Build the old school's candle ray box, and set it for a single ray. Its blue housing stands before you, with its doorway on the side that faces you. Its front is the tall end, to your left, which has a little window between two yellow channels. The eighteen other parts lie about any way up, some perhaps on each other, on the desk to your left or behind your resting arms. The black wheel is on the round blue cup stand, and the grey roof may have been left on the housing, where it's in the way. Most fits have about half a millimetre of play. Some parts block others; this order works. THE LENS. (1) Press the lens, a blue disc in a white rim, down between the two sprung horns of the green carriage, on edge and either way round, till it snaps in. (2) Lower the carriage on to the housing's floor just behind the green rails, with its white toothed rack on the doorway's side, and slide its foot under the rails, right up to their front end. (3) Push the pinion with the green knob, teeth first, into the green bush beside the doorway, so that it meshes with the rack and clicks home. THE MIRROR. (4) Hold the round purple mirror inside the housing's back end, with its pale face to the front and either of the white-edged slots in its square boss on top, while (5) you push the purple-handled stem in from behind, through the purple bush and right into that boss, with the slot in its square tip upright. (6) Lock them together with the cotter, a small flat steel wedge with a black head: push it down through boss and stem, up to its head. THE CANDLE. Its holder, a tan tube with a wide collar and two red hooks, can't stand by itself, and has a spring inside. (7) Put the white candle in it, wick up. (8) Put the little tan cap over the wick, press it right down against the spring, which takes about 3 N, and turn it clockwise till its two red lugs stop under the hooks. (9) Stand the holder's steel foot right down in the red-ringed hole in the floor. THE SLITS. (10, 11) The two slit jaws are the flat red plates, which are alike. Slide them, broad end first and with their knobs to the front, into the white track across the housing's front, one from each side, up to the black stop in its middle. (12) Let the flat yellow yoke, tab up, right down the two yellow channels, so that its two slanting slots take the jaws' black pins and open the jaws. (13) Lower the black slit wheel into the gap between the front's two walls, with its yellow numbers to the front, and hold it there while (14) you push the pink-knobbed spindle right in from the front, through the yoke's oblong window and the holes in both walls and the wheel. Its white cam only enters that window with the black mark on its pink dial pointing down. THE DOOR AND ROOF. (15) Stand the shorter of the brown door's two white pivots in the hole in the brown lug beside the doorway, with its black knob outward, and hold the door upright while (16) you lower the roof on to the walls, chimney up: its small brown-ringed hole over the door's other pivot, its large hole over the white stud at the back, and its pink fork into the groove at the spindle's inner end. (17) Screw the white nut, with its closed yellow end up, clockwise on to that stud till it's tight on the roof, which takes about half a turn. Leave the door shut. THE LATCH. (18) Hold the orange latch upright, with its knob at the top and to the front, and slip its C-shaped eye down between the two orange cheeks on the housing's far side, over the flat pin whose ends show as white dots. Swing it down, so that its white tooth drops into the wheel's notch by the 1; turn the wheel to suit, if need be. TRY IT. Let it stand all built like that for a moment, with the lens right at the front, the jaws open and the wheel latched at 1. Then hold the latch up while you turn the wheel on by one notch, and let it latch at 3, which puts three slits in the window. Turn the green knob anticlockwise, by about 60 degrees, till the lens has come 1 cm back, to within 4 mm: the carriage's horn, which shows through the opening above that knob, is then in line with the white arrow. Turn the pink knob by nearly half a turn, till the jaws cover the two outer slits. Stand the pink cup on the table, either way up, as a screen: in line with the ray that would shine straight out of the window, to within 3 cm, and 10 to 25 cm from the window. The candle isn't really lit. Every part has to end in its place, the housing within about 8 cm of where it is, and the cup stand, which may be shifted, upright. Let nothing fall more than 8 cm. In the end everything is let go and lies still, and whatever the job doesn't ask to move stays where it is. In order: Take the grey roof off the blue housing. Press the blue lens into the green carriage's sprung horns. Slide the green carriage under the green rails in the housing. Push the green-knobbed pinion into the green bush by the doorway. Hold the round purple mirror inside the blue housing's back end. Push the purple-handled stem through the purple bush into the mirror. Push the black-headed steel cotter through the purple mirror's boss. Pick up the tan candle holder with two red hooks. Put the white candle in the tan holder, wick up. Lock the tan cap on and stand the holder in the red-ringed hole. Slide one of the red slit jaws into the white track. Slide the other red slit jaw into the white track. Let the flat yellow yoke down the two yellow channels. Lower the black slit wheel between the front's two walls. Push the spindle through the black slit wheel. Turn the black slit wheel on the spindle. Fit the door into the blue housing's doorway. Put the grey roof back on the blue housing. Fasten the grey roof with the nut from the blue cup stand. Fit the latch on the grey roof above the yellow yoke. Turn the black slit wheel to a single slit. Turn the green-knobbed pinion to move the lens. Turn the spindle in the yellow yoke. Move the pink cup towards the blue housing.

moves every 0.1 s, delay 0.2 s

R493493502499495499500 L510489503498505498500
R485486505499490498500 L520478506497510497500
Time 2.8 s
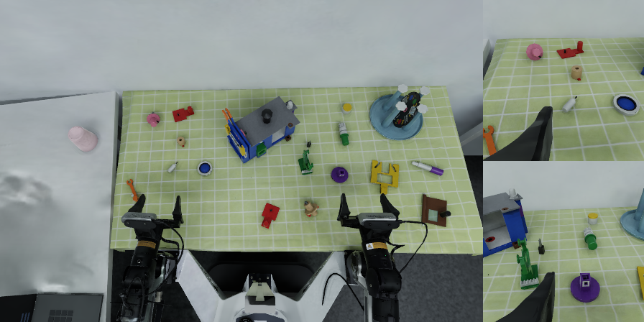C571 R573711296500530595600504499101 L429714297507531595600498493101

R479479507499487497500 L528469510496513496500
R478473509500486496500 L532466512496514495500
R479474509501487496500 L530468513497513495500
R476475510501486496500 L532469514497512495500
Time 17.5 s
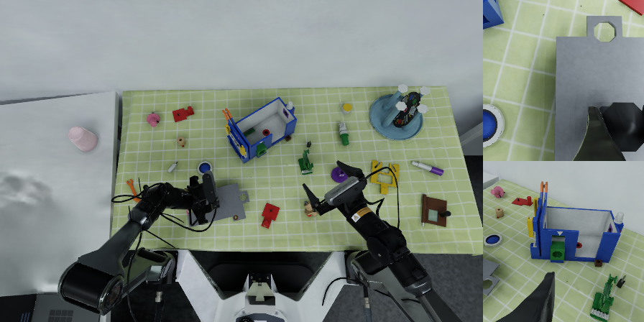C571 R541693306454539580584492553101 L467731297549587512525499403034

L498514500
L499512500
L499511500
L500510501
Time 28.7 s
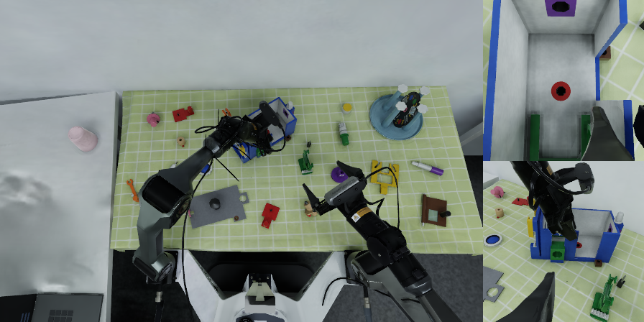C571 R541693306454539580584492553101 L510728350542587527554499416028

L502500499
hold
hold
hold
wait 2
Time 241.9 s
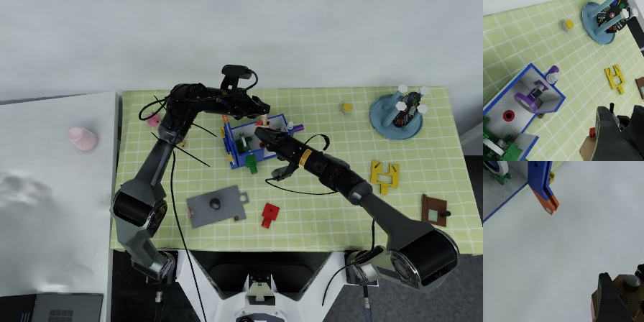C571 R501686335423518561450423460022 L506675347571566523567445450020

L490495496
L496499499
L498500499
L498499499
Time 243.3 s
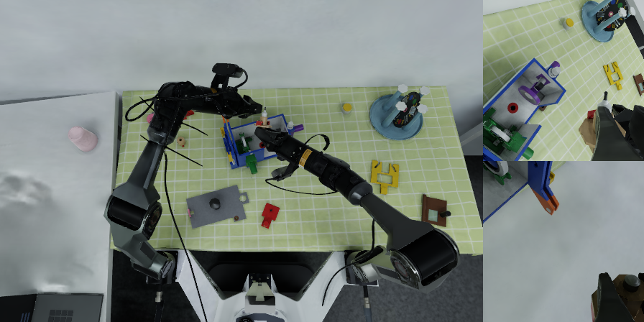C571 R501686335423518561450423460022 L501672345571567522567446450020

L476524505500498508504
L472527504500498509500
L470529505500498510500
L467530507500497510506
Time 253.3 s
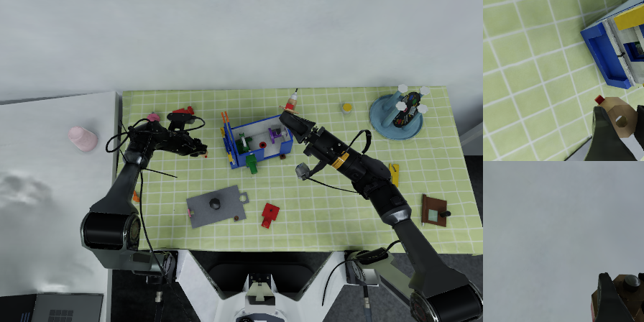C571 R514647326422485560484412456022 L457717334543589516589462474026

R510463490501498512490 L525481484500493489490
R511456488502497514490 L530477480500492488490
R513446482503495517490 L537471477500491485490
R516439478503494519490 L541466476501490483490
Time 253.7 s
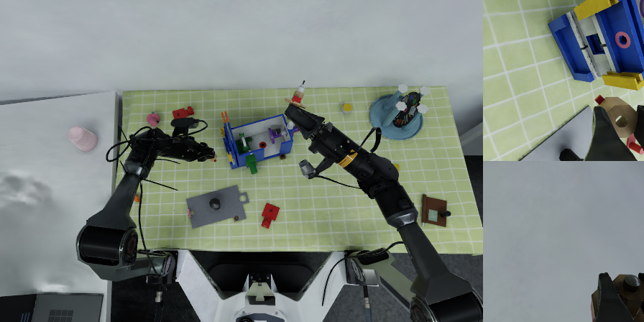C571 R516636324423475558495411454022 L465712328551584517586452481026

R516442476503493518490 L539468478501490483490
R515449476503494515490 L535473480500491484490
R514455478502494514490 L531477483500492485490
R513458478502494513490 L528485487500494488490
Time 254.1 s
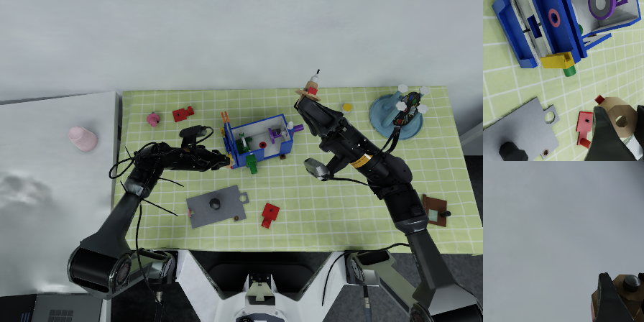C571 R519618317425458551514414451022 L478702319562575521578439488026

R514459477502493513490 L526491490500494490490
R514460476503493512490 L524496492500495491490
R514461473503493511490 L519501496500495494490
R514462471503492511490 L515504499501496496490
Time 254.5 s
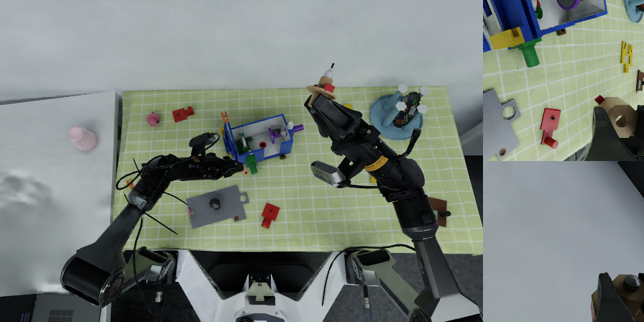C571 R522605310427447544529419450022 L488699313570568523571430493026

R515463471503492511490 L512506502501497498490
R515464470503491511490 L509507503501498498490
R515465470503491510490 L508508504
R515466469503491510490 L507508504
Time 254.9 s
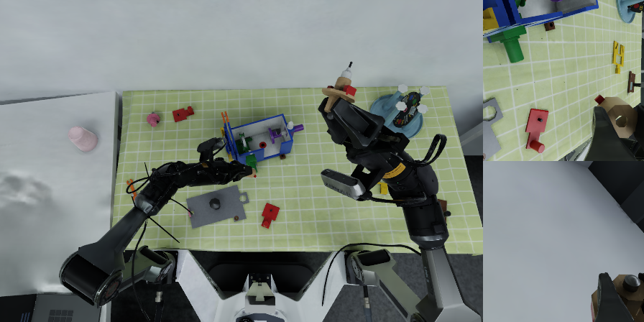C571 R526593300430437534543425449022 L493700312572565524568427495026

R515468468503491510490 L505505504
R515469467503491509490 L502503504
R516471467503490509490 L500502504
R516472466502489509490 L499502503
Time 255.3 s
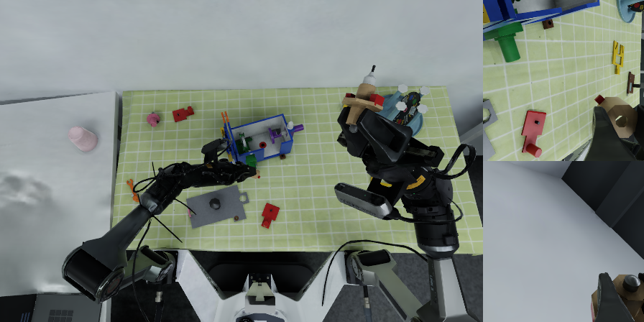C571 R529582289433429523555432451022 L496702312572565524567426496026

R516473465502489509490 L499501503
R516474465502489508490 L499501503
R517475465502488508490 L500501503
R517476465501487508490
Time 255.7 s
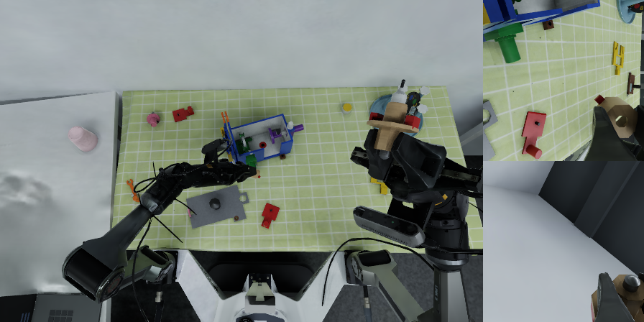C571 R533573277437423511566440456022 L496702312572565524567426496026

R517477465501487508490
R517478465501487507490
R517480465500487507490
R516482468500487506490
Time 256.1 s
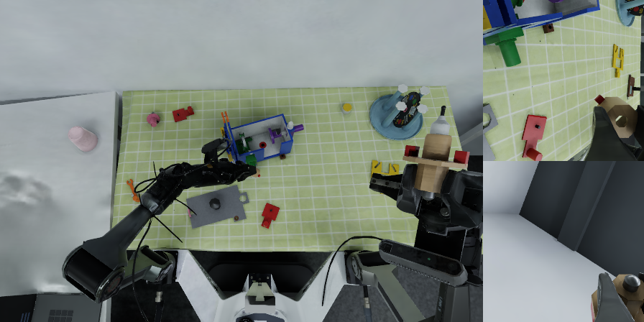C571 R538565263443418499577447464022 L496702313572564526567426495026

R513487480499490505490
R511489485498491504490
R510491488498492503490
R509492489498493503490
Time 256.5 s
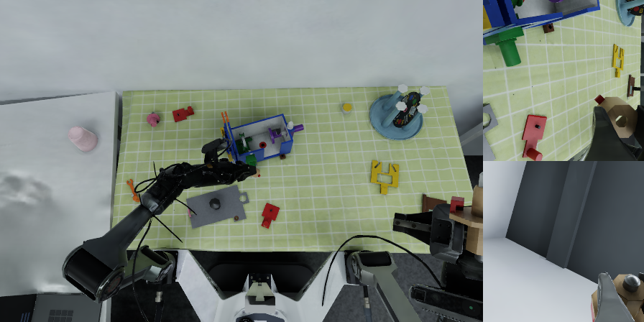C571 R542560251448416489583452474022 L496702313572564525567426495026

R508493490498494503490
R507494493498495503490
R506495495498496503490
R506495497498496503490
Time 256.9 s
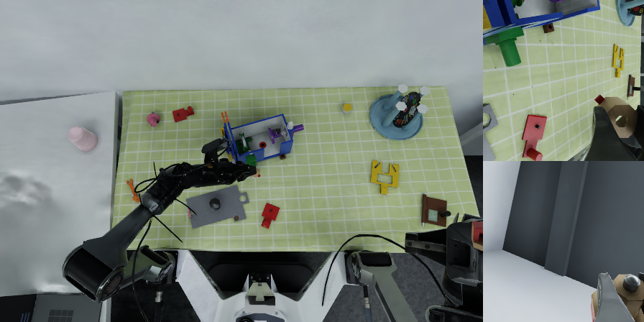C571 R544557246450415485586453481022 L496702313572564525567426495026

R506495498497497503490
R507494498497497503490
R506495501497498502490
R504496503497499502490
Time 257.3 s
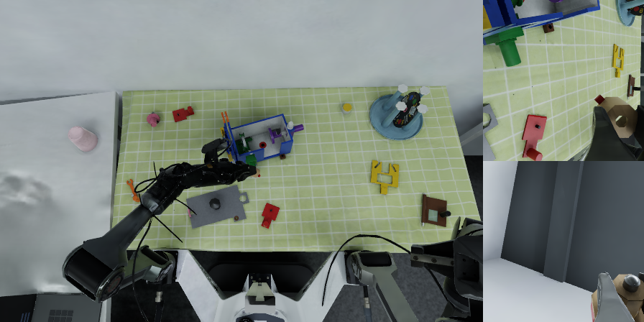C571 R545557243452414481587454484022 L496702313572564525567426495026

R503498504497499501490
R503498505497500501490
R502498506497501501490
R502498504
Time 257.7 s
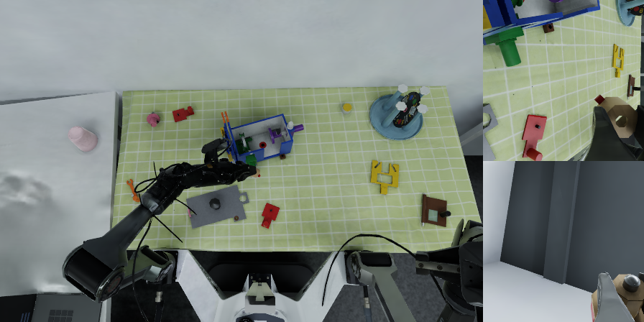C571 R545556242453414481588454487022 L496702313572564525567426495026

R502499503
R502499503
R501499504
R501500503
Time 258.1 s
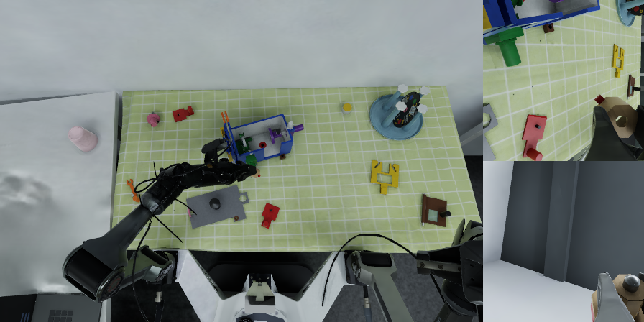C571 R546556243453414482588455487022 L496703313572564525567426495026

R500500503
R500500502
hold
hold
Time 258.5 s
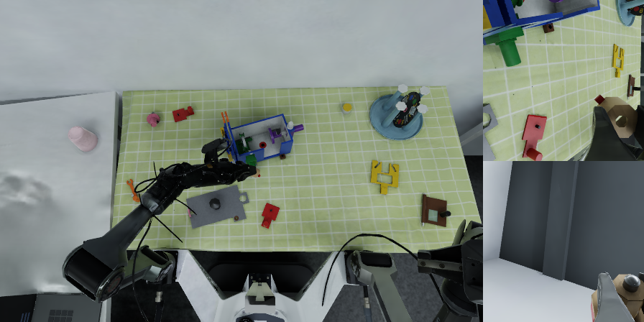C571 R546555243453413483588455487022 L496703313572564525567426495026

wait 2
R506496489500493502490
R512491478499485503490
R518488473497479504490
R522486469496475505490
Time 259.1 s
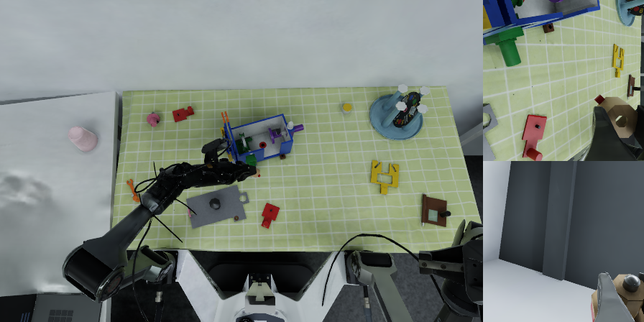C571 R547555242455413482589456490022 L496703313572564525567426495026

R522487474495475505490
R522488481494475505490
R521489489493476505490
R521490494493475505490
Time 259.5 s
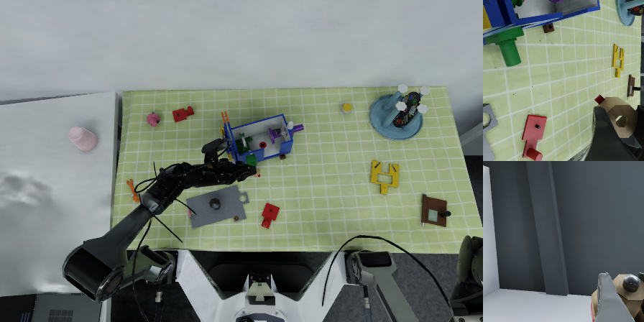C571 R553551234465409476591461515022 L496703313572564525567426495026

R521491500492476506490
R521492504492476506490
R522494509491476507490
R522495513491477507490
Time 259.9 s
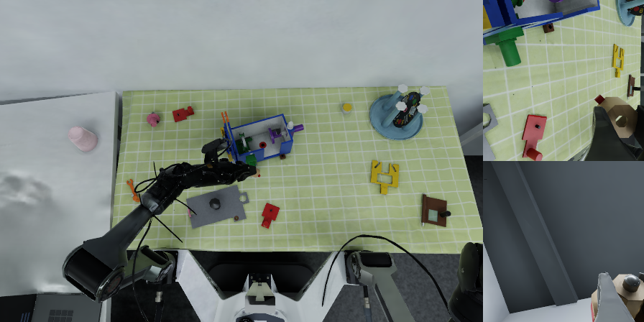C571 R559548233476406477585469542022 L496703313572564525567426495026

R522497519490477507490
R522498524490478508490
R523500530489479509490
R524502533489479510490
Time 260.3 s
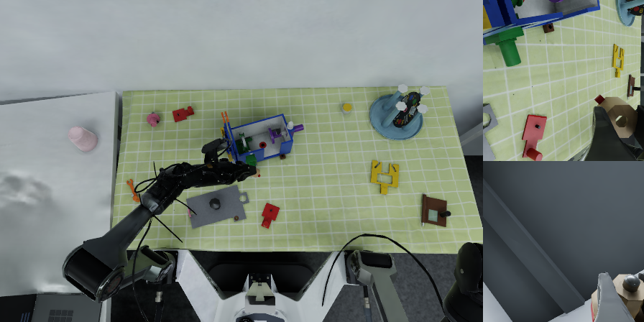C571 R566546237489402483574480565022 L496703313572564525567426495026

R525504539488480510490
R525506543487480511490
R518505534491486508490
R517506535491487508490
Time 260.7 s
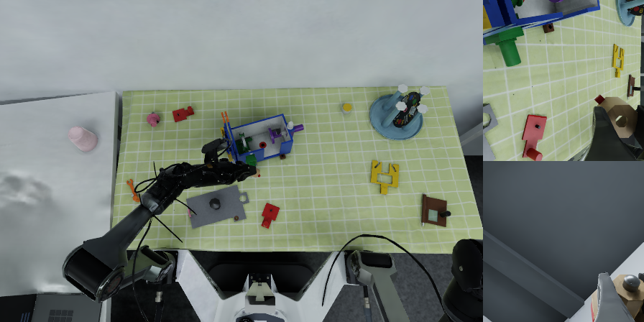C571 R574547245501400493559495581022 L496703313572564525567426495026

R519508538491486509490
R516508532492488507490
R518510536491488508490
R519511539491487509490
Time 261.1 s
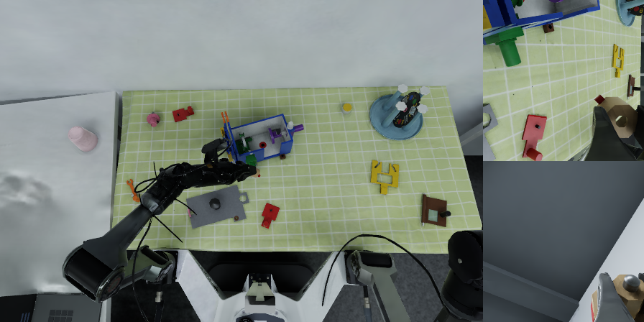C571 R580548255511401504546509589022 L496703313572564525567426495026

R518510534492489508490
R518513537491490509490
R518516539491489510490
R517516537491491509490
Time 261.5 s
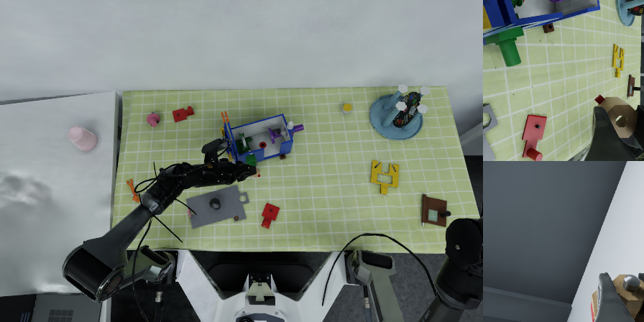C571 R585551266518403516532521592022 L496703313572564525567426495026

R518517539491491509490
R517518540490491510490
R517517537491491510490
R515520538490492509490
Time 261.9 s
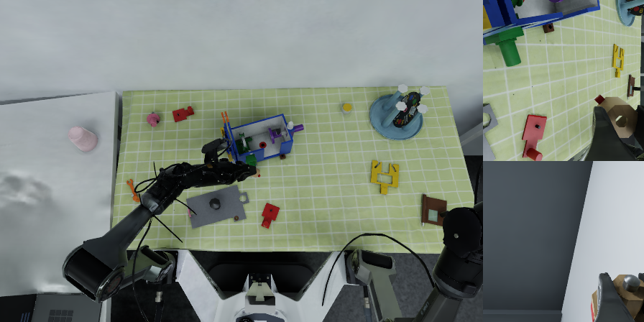C571 R591556277525408529519534592022 L496703313572564525567426495026

R513523538490491509490
R513524538490492509490
R514525538490492510490
R514525538490493510490
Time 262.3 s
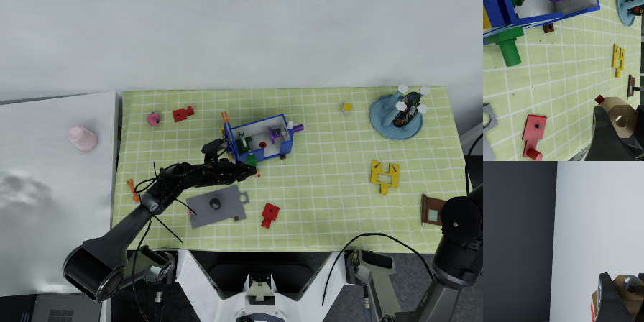C571 R595563290530415543505547588022 L496703313572564525567426495026

R513525537491493510490
R511527535491493509490
R509529534490494508490
R507527531490494508490
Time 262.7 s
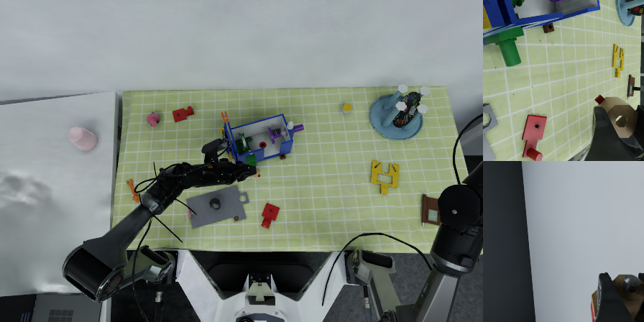C571 R598571303534425556491557582022 L496703313572564525567426495026

R506519522493496506490
R505516518495497505490
R504514516496498504490
R504513514496498504490
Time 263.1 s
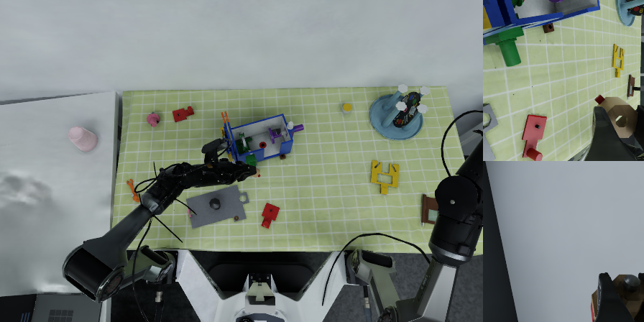C571 R600580313535435567480565573022 L496703313572564525567426495026

R504511512497499503490
R503510511497499503490
R503508509498500502490
R503508509498500502490
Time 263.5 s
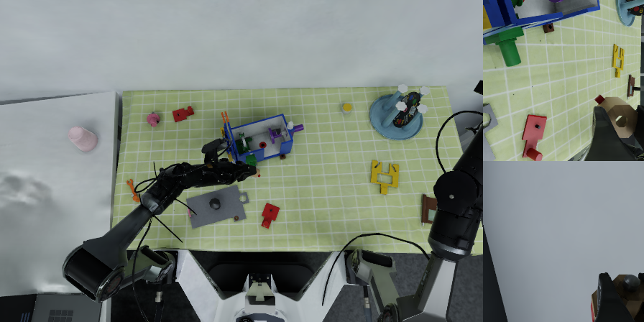C571 R601585318535440572475568569022 L496703313572564525567426495026

R503505506499500502490
R503505506499500501490
R503505507498500501490
R503503505
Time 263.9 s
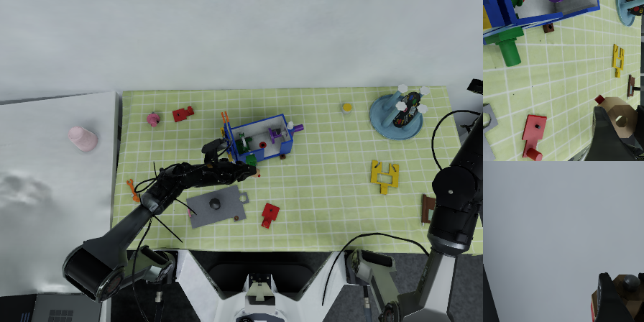C571 R601588321536443574472569566022 L496703313572564525567426495026

R503501502
R503499500
R503498499
R503498498
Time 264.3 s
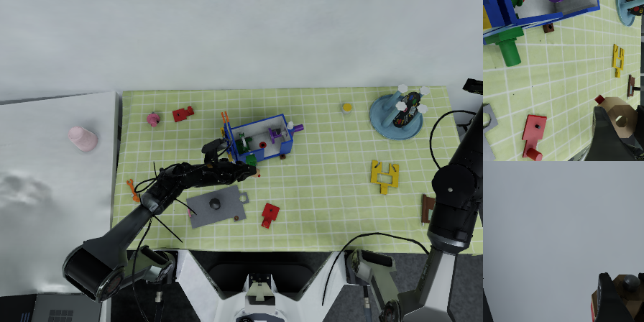C571 R601589323535446576470571564022 L496703313572564525567426495026

R504498498
R504498498
R503498498
R502498498
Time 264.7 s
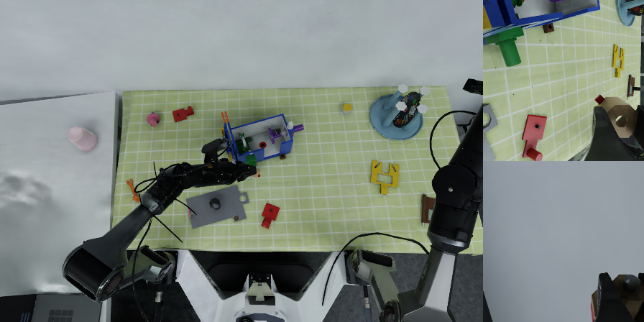C571 R601590323535446576471571564022 L496703313572564525567426495026

R502498498
R501499499
hold
hold
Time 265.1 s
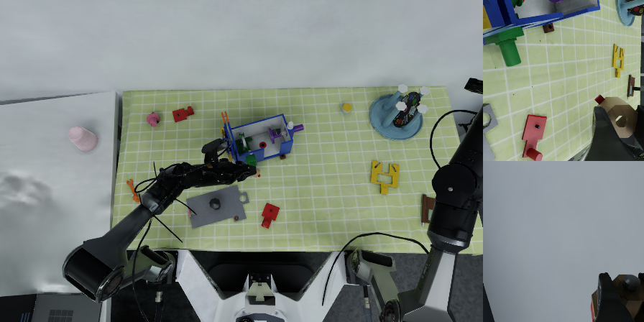C571 R602589323536445576471570565022 L496703313572564525567426495026

hold
R499511510497497502490
R498523520493495505490
R497532528489493506490
R493539532486492506490
R490541532486491506490
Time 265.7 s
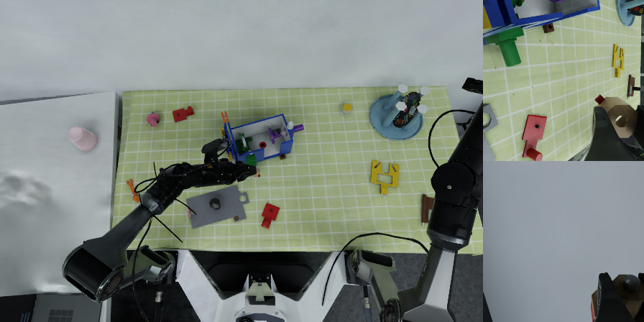C571 R602592325536448577468571563022 L496703313572564525567426495026

R489541531486491506490
R488540530486490506490
R487540529486490506490
R486540529487490506490
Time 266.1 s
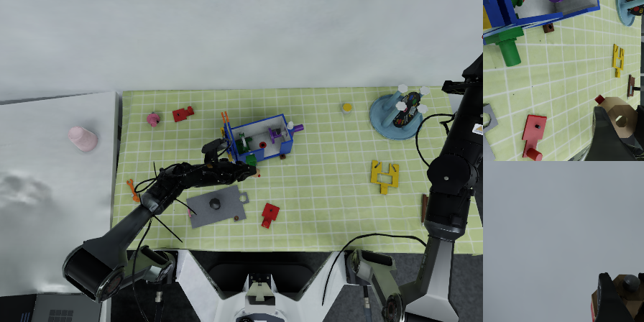C571 R601604335533462586458576549022 L496703313572564525567426495026

R483541525487490505490
R479542522487489505490
R477542519486489505490
R482528513490492503490
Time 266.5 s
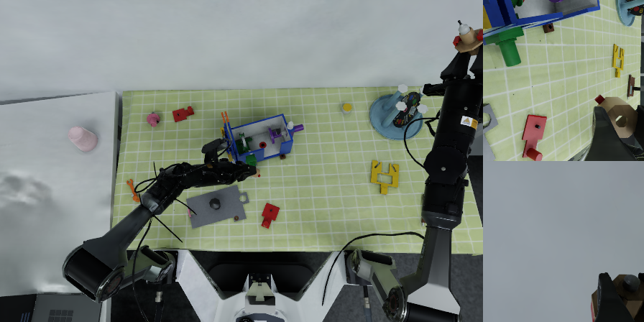C571 R599617344527477593449579535022 L496703313572564525567426495026

R481528513490492503490
R479531514489491504490
R477538516487490505490
R474542516486489505490
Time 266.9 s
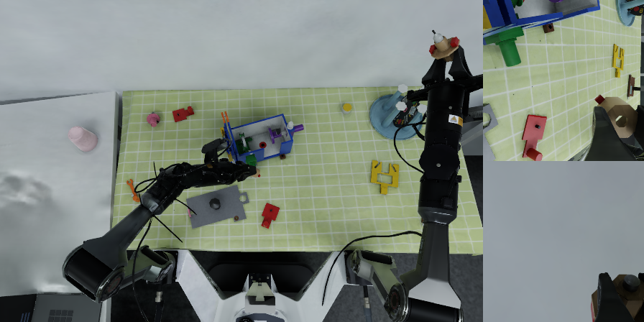C571 R594628348520488597444580522022 L496703313572564525567426495026

R473542515486489505490
R473542513486489504490
R472541509486489504490
R470541506487489504490
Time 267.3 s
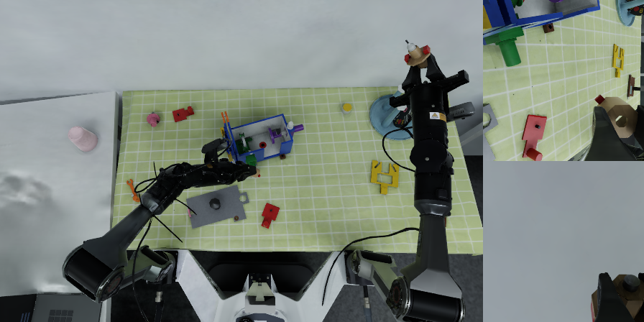C571 R588640354511502599438578505022 L496703313572564525567426495026

R469541504487488504490
R477528502491491503490
R476527502492491503490
R474530502491490503490
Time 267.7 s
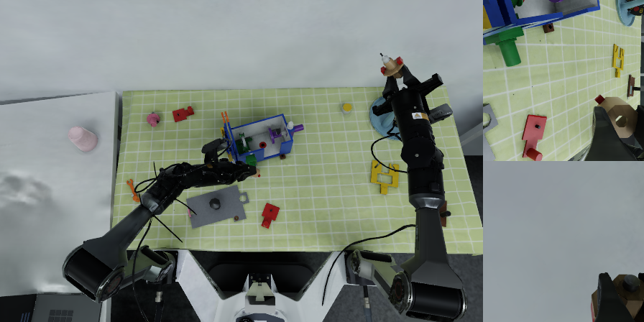C571 R581653356500517599435575488022 L496703313572564525567426495026

R470537502489488503490
R476528501491491503490
R474527498491490503490
R471528496491489504490
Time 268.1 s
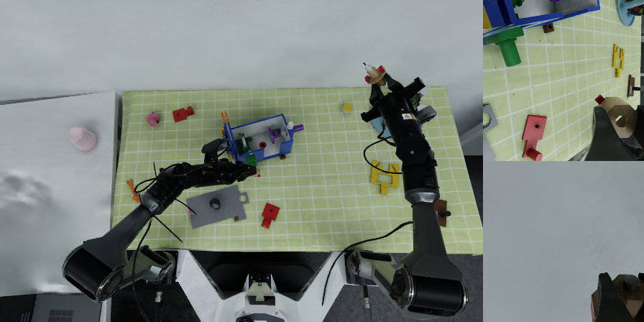C571 R575663358491526596434571475022 L496703313572564525567426495026

R467534495489487503490
R464536492489486504490
R463536489489486504490
R463535487489485505490
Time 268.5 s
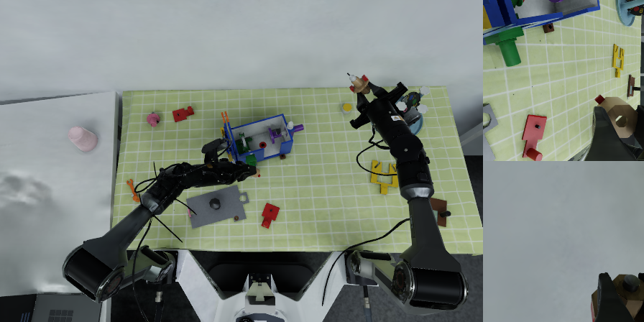C571 R568673357481535592435566462022 L496703313572564525567426495026

R462534487489485505490
R462533486489485505490
R462533486489485505490
R462531482489485505490
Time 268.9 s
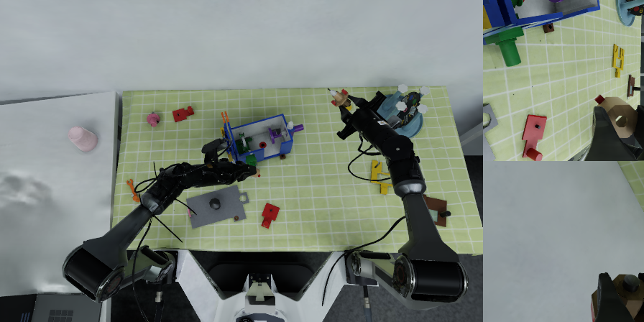C571 R558684354468545583439557445022 L496703313572564525567426495026

R462529479490484505490
R462526477490485505490
R463524475491484506490
R462524472490484507490
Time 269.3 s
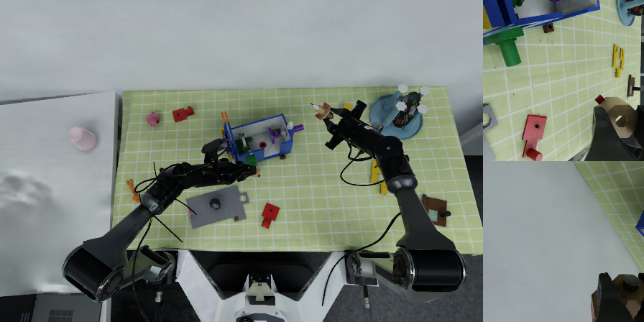C571 R548695350455553572445548431022 L496703313572564525567426495026

R463523472491484507490
R463522472491484507490
R463522471491484507490
R464520471491484507490
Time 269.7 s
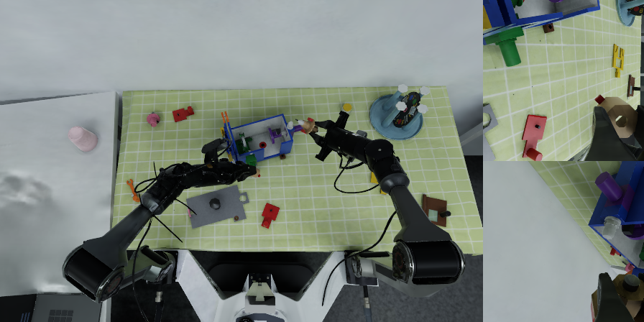C571 R538704343443557559454538420022 L496703313572564525567426495026

R465518467491484508490
R465515464491484509490
R468512464492485509490
R468510462492484509490
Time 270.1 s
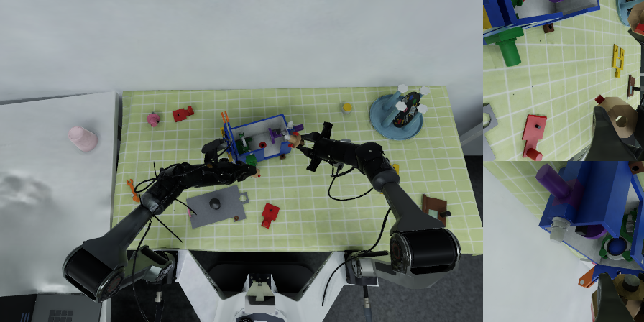C571 R529711335432559544465527410022 L496703313572564525567426495026

R469508462492484509490
R471507463492485509490
R478503472494489508490
R481501476495491507490
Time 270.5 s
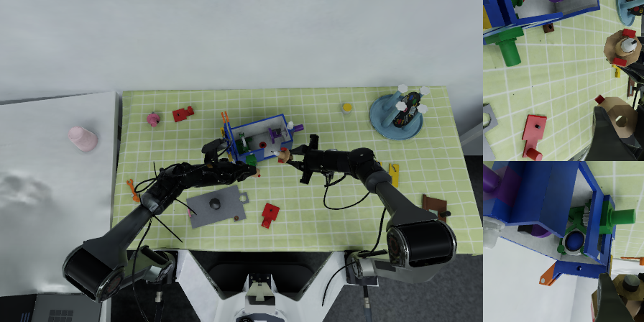C571 R520716325423557528477517404022 L496703313572564525567426495026

R483501478496492507490
R483501478496492507490
R484500480496492507490
R486499482496493506490
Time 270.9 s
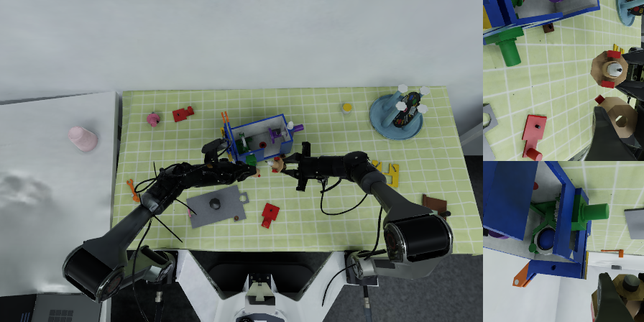C571 R516719319418554519485512402022 L496703313572564525567426495026

R488498484497494505490
R488498484497495505490
R488497485497495505490
R488497485497495506490
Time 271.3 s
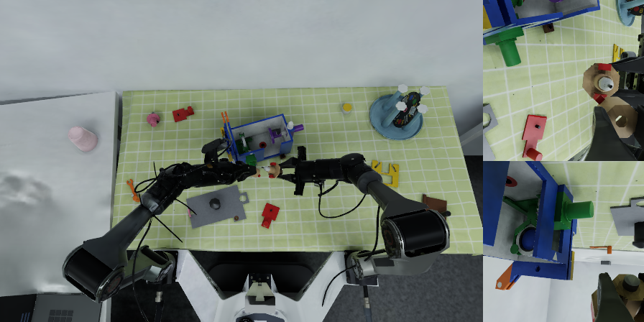C571 R513720316416553513490509401022 L496703313572564525567426495026

R490497486497495505490
R492496489498496505490
R493495491498497504490
R494495492498498504490
